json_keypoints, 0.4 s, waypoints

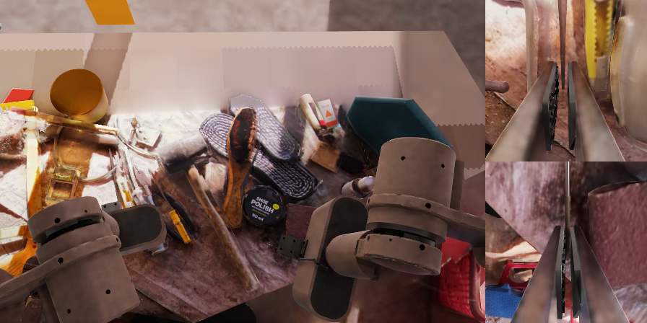R 316 -245 46, 0 1 -100, 93 -36 0, 3. L 353 61 16, -3 9 -100, 21 -97 -10, 6. Camera 322 -100 651, 26 -8 -96, -6 -100 7
{"right": {"points": [315.9, -246.2, 165.8, 305.4, -240.7, 45.8, 326.5, -248.9, 45.8]}, "left": {"points": [356.2, 49.6, 135.4, 355.9, 48.3, 14.7, 350.4, 73.2, 17.2]}}

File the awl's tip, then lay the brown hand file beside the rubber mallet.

{"right": {"points": [317.1, -241.2, 174.5, 309.2, -234.1, 54.5, 327.9, -241.1, 54.6]}, "left": {"points": [333.0, 46.8, 135.5, 332.9, 46.1, 15.1, 328.6, 65.6, 16.7]}}
